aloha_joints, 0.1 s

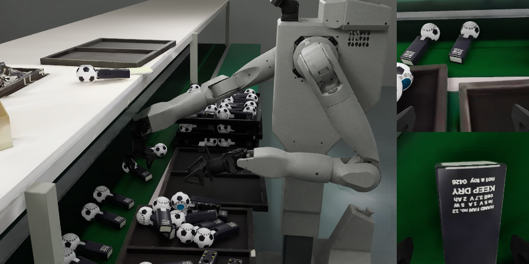R joints -58 -10 74 47 35 13 75, 702 -2 28, 0 -2 -100, 65 76 -1, 89. L joints -31 4 4 -126 3 26 1, 444 257 141, 93 1 -36, 0 -100 -3, 89. Camera 195 1792 880, 13 -93 -34, -99 -14 0
[-0.543, 0.070, 0.065, -2.199, 0.058, 0.450, 0.011, 0.99, -1.011, -0.172, 1.283, 0.814, 0.612, 0.222, 1.315, 0.99]

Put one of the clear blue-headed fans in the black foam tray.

[-0.546, 0.071, 0.068, -2.198, 0.060, 0.446, 0.013, 0.99, -1.006, -0.156, 1.291, 0.783, 0.621, 0.240, 1.291, 0.55]
